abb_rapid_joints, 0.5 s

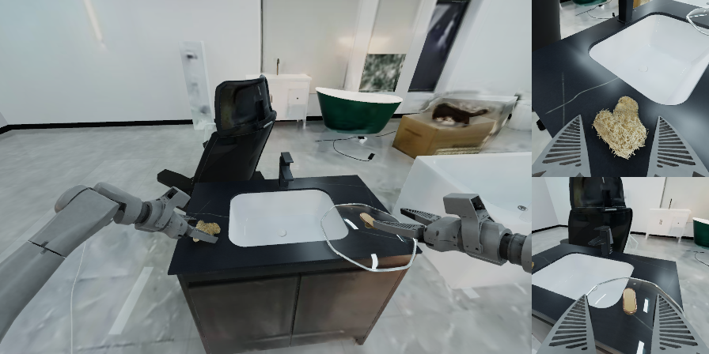R joints -74 -30 38 -130 22 -49 47, 513 -344 149, 80 40 -46, 45 -89 0, 109. L joints 40 47 7 -107 -14 58 -49, 581 245 22, 47 -43 -77, -68 -74 0, 119. Base. Camera 48 26 592, 84 0 -54, 0 -100 0
T_ROB_R: MoveAbsJ [-74.3,-29.7,37.9,-129.8,21.7,-49.2,46.7], vmax, fine, tool0;
T_ROB_R: g_MoveTo 109.4;
T_ROB_L: MoveAbsJ [39.6,47.3,7.3,-107.3,-13.6,58.3,-48.6], vmax, fine, tool0;
T_ROB_L: g_MoveTo 119.2;
Set_base [0.0,0.0,0.0];

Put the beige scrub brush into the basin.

T_ROB_R: g_MoveTo 109.0;
T_ROB_L: g_MoveTo 87.8;
Set_base [-0.1,0.1,0.0];
